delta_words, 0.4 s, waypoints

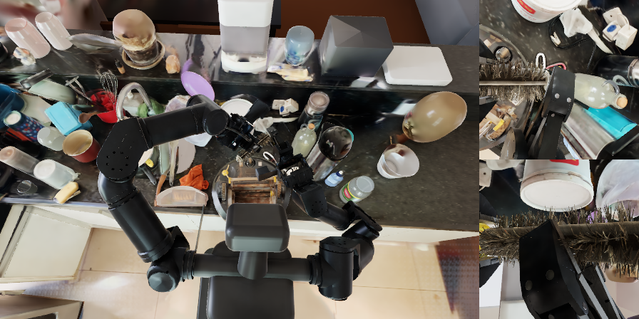R 125 827 482, -38 14 91, -7 -99 13, 35. L 62 820 425, 41 89 21, 67 -14 -73, 33. Camera 1147, 0 91 41, 100 -1 0

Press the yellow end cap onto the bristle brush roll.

R left 6 near 6 tipaway 0 close 35 L left 1 down 1 near 1 tipaway 0 close 33
